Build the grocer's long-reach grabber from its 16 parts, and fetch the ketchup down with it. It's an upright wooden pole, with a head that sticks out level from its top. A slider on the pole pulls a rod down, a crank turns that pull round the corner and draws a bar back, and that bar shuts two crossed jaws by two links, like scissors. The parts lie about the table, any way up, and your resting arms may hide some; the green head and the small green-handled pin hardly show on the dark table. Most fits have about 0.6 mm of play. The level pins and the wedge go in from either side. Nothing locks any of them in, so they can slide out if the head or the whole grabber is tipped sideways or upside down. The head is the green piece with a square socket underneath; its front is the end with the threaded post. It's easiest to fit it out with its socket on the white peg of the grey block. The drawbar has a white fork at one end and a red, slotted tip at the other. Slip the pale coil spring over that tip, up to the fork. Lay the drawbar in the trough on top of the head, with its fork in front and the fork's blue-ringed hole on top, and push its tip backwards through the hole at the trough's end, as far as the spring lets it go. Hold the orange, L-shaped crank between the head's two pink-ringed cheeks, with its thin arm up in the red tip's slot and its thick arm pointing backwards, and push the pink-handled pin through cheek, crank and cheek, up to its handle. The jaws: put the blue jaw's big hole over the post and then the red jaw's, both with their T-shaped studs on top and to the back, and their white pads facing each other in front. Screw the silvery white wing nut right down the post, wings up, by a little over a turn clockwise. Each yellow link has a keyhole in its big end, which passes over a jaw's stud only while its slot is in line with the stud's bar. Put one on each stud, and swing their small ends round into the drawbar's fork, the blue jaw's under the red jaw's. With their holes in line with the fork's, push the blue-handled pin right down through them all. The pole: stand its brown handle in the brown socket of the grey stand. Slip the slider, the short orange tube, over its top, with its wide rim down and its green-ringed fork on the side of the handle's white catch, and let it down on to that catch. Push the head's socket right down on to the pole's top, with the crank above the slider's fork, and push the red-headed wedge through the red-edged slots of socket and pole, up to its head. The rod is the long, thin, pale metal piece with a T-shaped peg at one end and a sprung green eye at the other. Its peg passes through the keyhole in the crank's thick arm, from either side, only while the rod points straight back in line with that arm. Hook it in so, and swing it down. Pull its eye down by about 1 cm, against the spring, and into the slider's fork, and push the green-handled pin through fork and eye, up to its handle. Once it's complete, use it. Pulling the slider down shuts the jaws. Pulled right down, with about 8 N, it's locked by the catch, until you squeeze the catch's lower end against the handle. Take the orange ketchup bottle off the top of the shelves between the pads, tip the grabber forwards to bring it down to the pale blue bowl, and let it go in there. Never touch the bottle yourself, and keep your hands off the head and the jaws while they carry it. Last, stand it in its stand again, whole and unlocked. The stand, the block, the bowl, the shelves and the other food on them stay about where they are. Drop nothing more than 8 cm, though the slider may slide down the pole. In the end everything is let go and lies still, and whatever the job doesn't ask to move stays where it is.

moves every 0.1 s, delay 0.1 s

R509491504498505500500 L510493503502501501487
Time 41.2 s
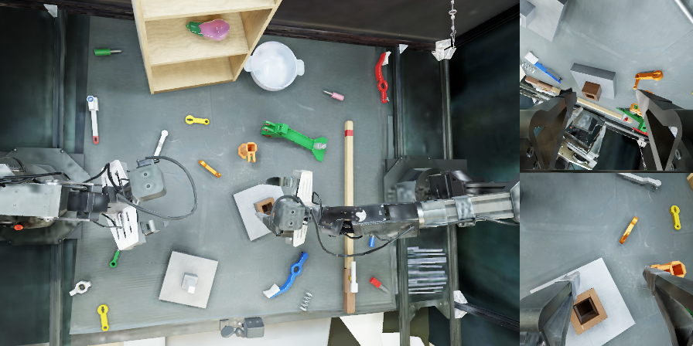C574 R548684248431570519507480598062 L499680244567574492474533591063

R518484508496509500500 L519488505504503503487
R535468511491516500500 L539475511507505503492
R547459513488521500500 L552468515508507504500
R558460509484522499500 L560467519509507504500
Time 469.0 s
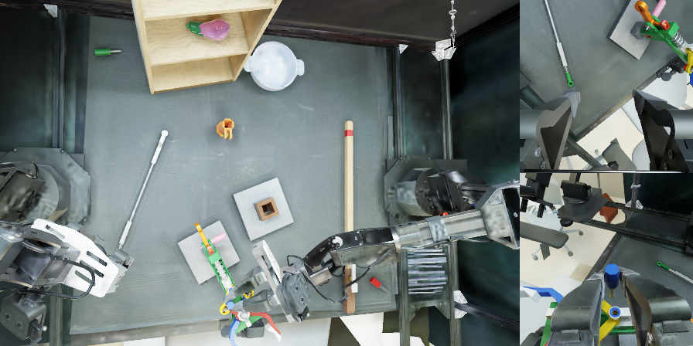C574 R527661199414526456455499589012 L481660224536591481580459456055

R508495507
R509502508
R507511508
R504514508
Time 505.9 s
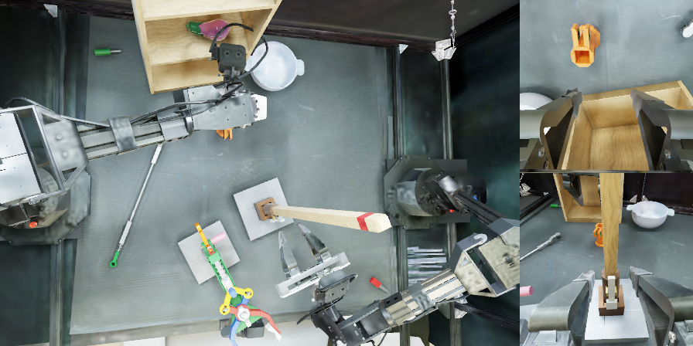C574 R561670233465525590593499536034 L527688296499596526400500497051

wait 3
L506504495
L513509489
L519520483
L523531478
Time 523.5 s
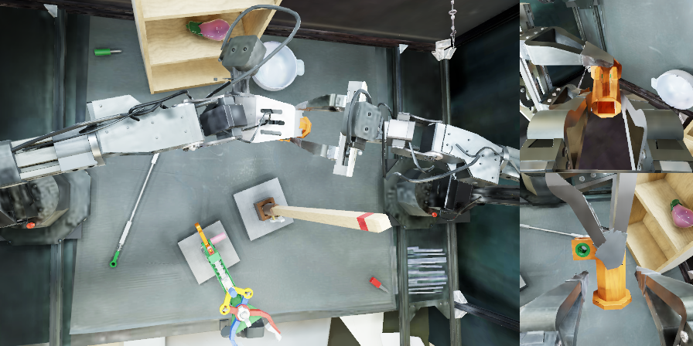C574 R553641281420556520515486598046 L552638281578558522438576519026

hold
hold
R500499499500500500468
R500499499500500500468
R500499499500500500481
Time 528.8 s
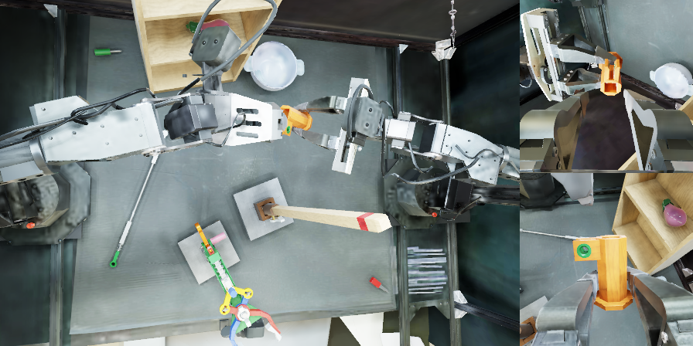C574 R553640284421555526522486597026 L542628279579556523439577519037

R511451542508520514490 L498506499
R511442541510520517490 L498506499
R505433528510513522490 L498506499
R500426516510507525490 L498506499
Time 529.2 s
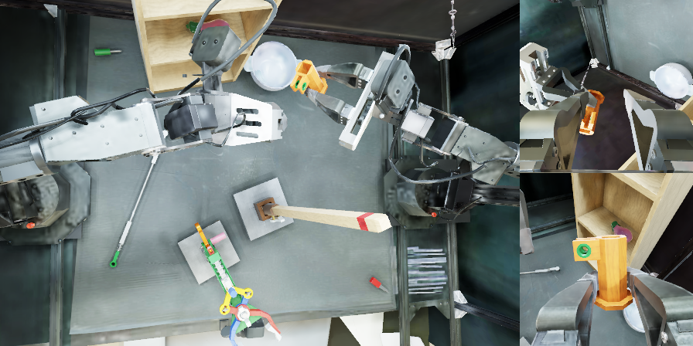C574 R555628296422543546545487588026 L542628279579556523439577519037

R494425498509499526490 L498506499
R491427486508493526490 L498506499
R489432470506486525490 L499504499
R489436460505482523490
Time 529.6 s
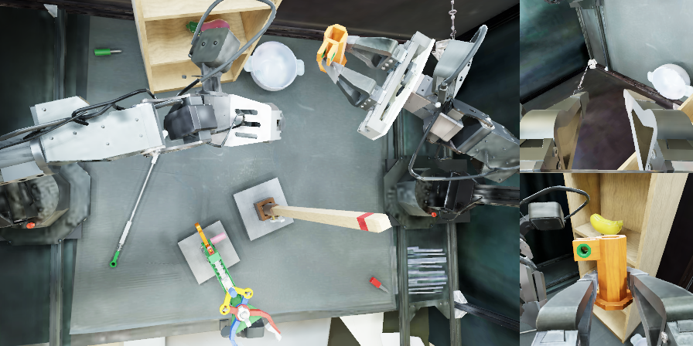C574 R553605299415513551551496586026 L541629279579557523439577518037

R492442450504479520490
R494447443504476518490
R498453437503474516490
R501458436501473514490
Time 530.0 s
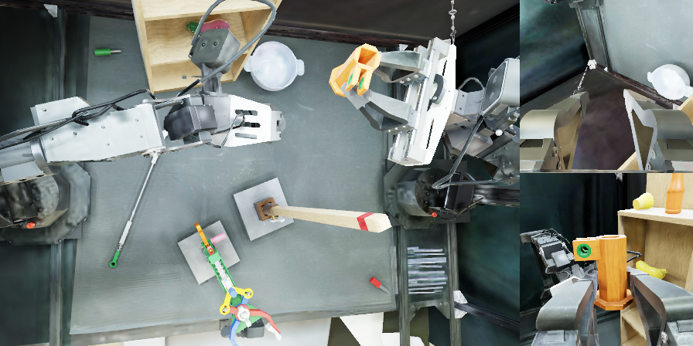C574 R549585284405489530530502595026 L541630279579558523439577518037

R506465433502472510490
R510470431504471507490
R515477432504471505490
R519482433504472503490
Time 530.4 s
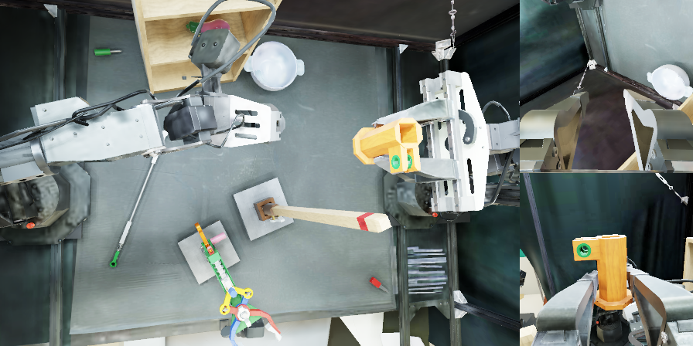C574 R550572259404475492491503600026 L541630278579558522438577518037

R516495449503479502490
R513505464502485501490
R507513481500492500490
R503516491499496499490
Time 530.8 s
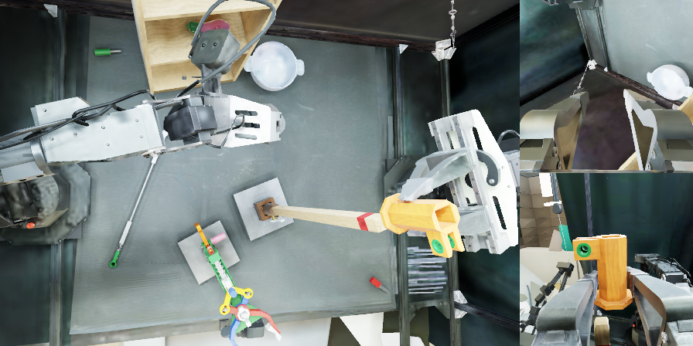C574 R555570243409473468468499595026 L541630278579558522438577519037

R500513497
R501506497
R500504498
R500503499
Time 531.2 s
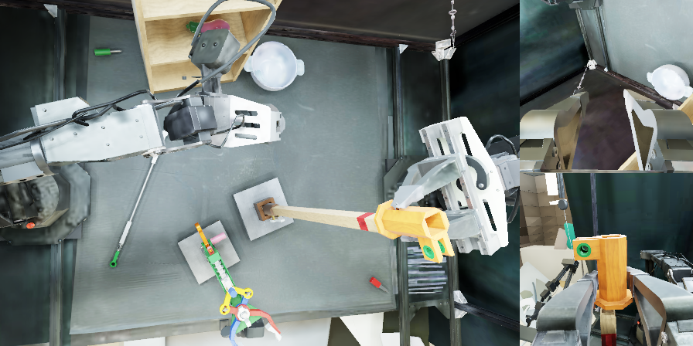C574 R556573242410473466465499594026 L541630278579558522438577519037

R501502498
R500503499
R500502499
R501502498
R501502498
R500502499
R500503499
R500503498
R500503498
R500503498
R500503499
R500503499
R500502499
R500502499
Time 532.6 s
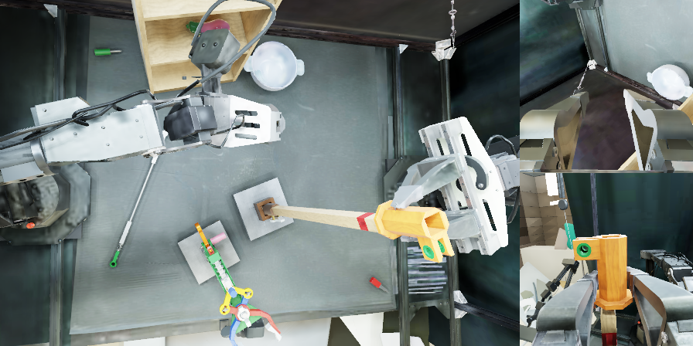C574 R556574242410473466465499594026 L541630278579558522438577519037

hold
R501502497
R502503496500498500490
R501505496
R502505497
R501505497
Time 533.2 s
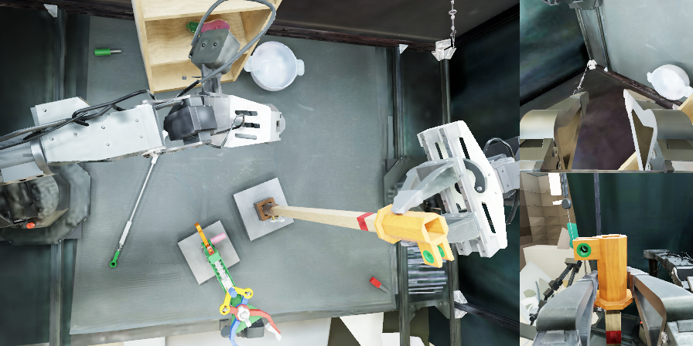C574 R556574241410473465464499593026 L541630278579558522438577519037

R501504499
R501503499
R500502499
hold
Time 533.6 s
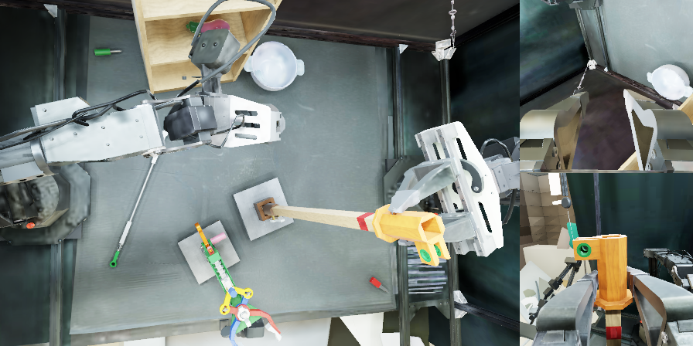C574 R556576241410473465464499593026 L541630278579558522438577519037

hold
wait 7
R500503500
R500506501
R500510500
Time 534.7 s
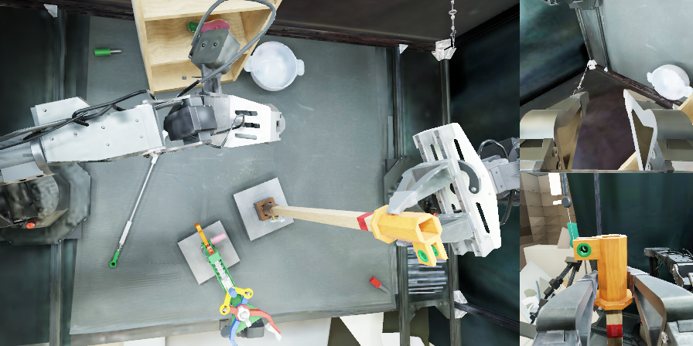C574 R556577240410473465464499593026 L541630278579558522438577519037

R501513499
R501515500
R501515499
R500515499
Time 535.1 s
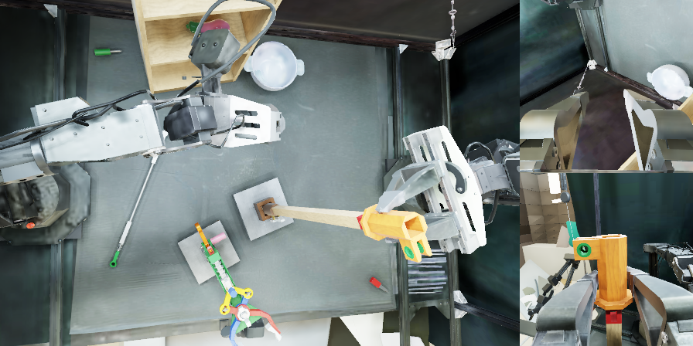C574 R556582241410474465464499593026 L541630278579558522438577519037

R500515500
R501514499
R501515499
R501512500
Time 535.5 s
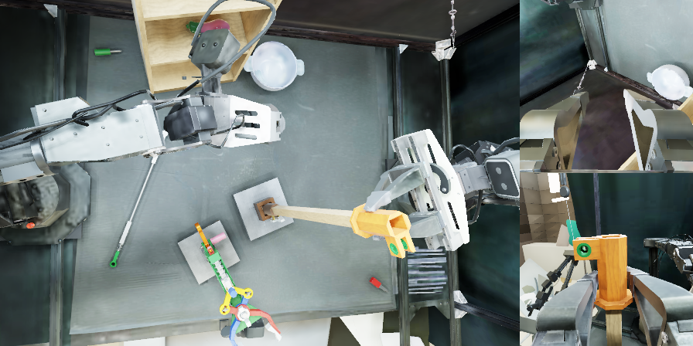C574 R556587241410474465464499593026 L541630278579558522438577519037

R501509500
R501504500
hold
hold
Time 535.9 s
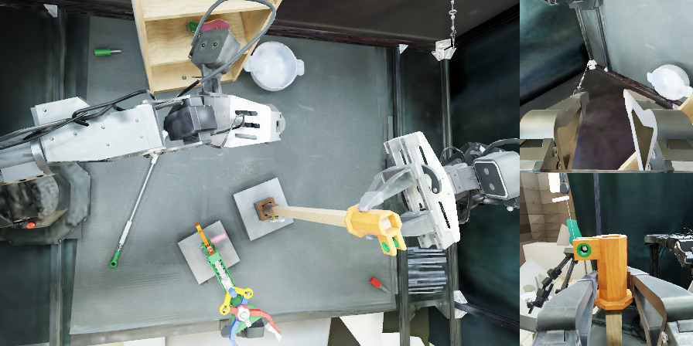C574 R556590240410474465464499593026 L541630278579558522438577519037

hold
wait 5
R500501500500500500518
R500500500500500500518
R500500500500500500513
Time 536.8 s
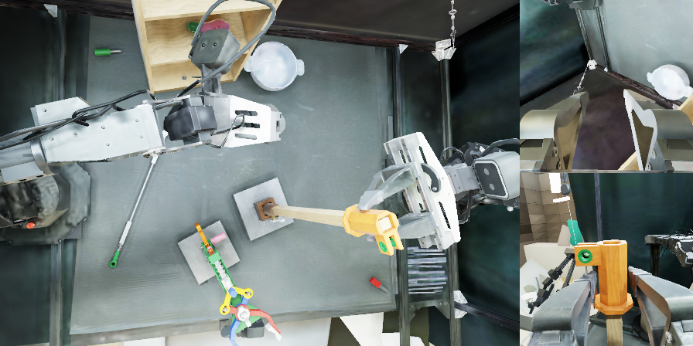C574 R556590240410473465463499593036 L541630278579558522438577519037

hold
hold
hold
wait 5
R504501501 L497505489503506504512
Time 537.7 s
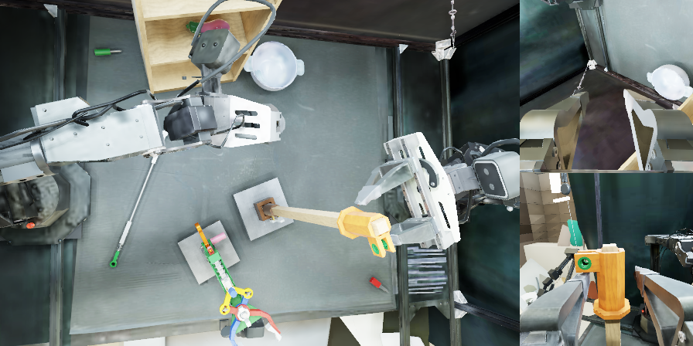C574 R556590240410473465463499593043 L541630278579558522438577519037

R507502502 L495509479506512508512
R515504506 L489516461511523513508
R522505511 L485520450515530517500
R524506513 L479520444516534518500
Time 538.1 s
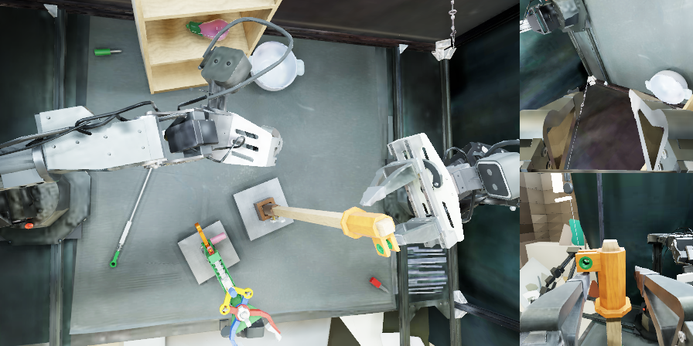C574 R560591240411473464463499593043 L539634270575565514435566538048

R523506512 L475520443516536518500
R513504508 L472516447515537516500
R505503505 L470514450514538515500
R501502503 L470511455513539513500
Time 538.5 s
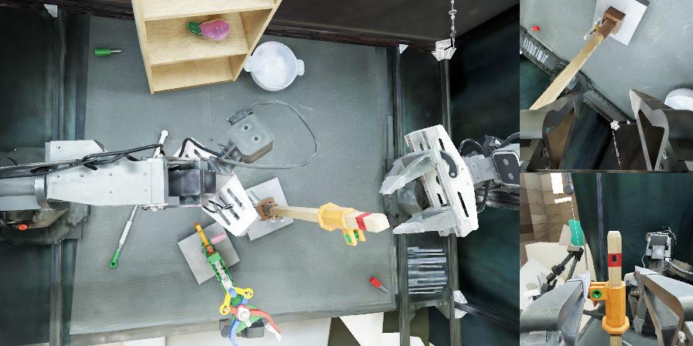C574 R566593243411473464463498593043 L531643249560580497450540576049

R499502503 L471510457513539512500
R499502503 L475508460513539511500
R499502504 L478509461513540511500
R499502503 L484511464512540511500
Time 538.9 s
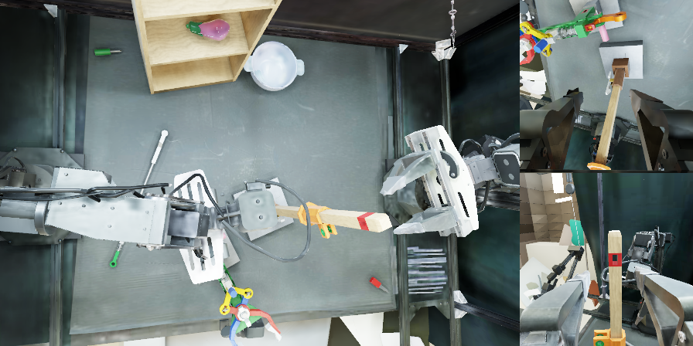C574 R567593243411473464463498593043 L521648234541590486490520598049

R499502503 L488512466512540510500
R499501503 L498515468512540509500
R499501504 L506518468512540509500
R499501504 L519525468512540509500
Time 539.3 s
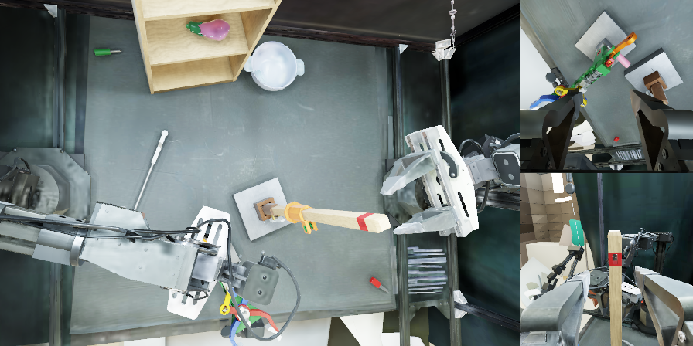C574 R567593243411473464463498593043 L517654222520597485539506592049

R499501503 L529532467513539508500
R499501503 L531535469512536507500
R499501503 L530535470510533506500
R499501502 L522526478507524505500
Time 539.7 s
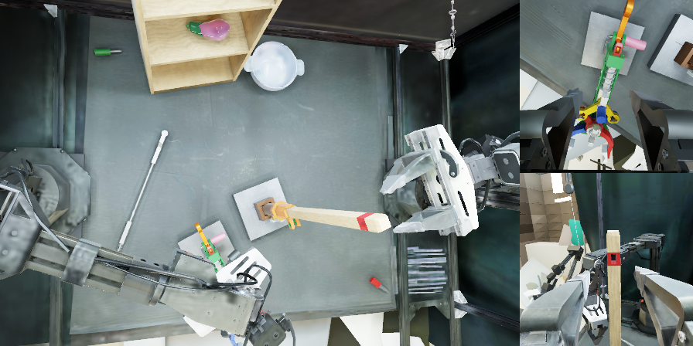C574 R567593244411473464463499593043 L525665212505600493574500567049

L516518484505516503500
L509506492502507501500
L505499496
L503495498
